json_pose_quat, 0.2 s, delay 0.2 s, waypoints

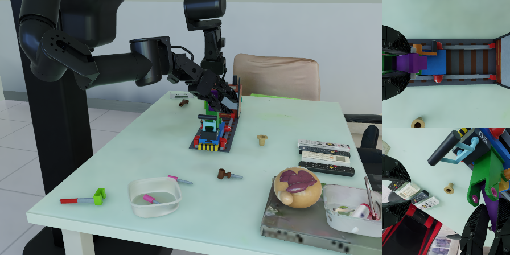R 461 -19 192, 62 45 -63, 32 59 74, 30. L 375 114 167, 0 18 -98, 100 4 1, 29. Camera 648 -1114 556, -26 89 -37, 96 28 0
{"right": {"position": [0.461, -0.019, 0.192], "rotation": [0.248, 0.287, 0.857, 0.348], "gripper": 0.030}, "left": {"position": [0.375, 0.114, 0.167], "rotation": [0.061, -0.689, -0.720, -0.064], "gripper": 0.029}}

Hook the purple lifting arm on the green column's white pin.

{"right": {"position": [0.462, -0.019, 0.192], "rotation": [0.248, 0.288, 0.857, 0.348], "gripper": 0.031}, "left": {"position": [0.374, 0.111, 0.161], "rotation": [0.061, -0.688, -0.721, -0.063], "gripper": 0.000}}
